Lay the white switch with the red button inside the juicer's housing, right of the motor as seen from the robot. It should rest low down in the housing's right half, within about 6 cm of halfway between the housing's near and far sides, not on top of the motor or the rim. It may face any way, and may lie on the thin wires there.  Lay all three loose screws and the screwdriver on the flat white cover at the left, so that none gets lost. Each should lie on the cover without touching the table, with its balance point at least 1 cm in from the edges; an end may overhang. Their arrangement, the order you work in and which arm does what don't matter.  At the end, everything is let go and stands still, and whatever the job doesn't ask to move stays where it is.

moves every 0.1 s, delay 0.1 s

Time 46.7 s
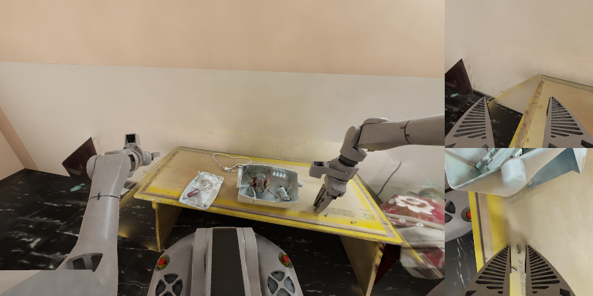C530 R599649382487599505534499594029e618533300 L407615434481545587598500522119e429592279 E500530

R500503500
hold
hold
hold
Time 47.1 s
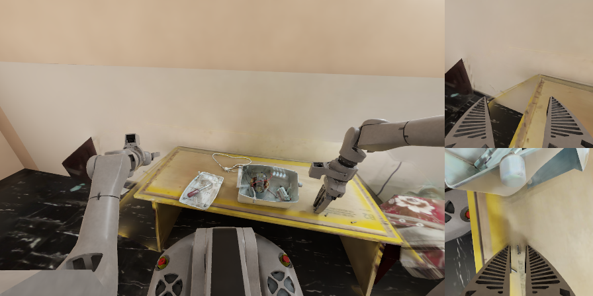C530 R599650382487599505534499594029e617533300 L407615434481545587598500522119e429592279 E500530

hold
R500500500500501500471
R500500500500501500470
R501500500500500500488
R500500500500500500494
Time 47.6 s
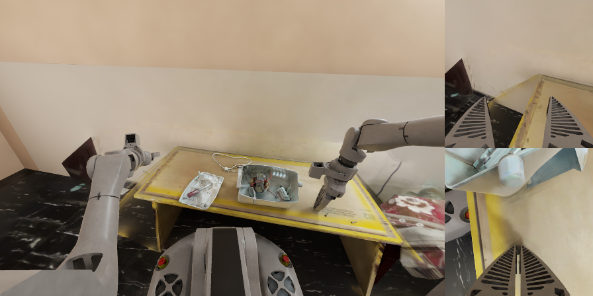C530 R599650383487599506534499594006e617533300 L407615434481545587598500522119e429592279 E500530

R500500500500500500494
R500500500500500500494
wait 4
R500493500
R500485499
R496470498500498500494
R494459497501497499494
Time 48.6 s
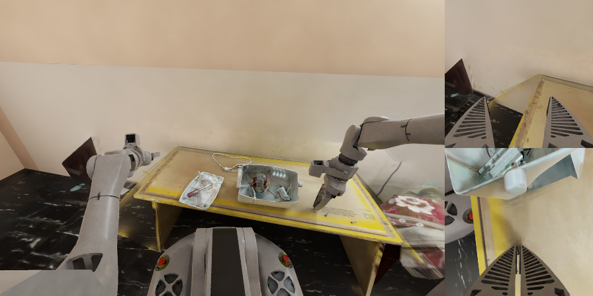C530 R597643381486599505533500594006e619529299 L407615434481545587598500522119e429592279 E500530

R486451495502495499495
R481447493502494499494
R474448494503494500495
R470451496503495500495
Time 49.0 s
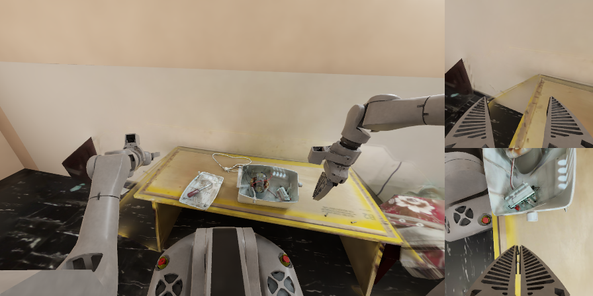C530 R587624378486599506525497597006e621522296 L407615434481545587598500522119e429592279 E500530

R463459499503495500495
R459465503503494499495
R458475506502495500495
R462484508502496500495
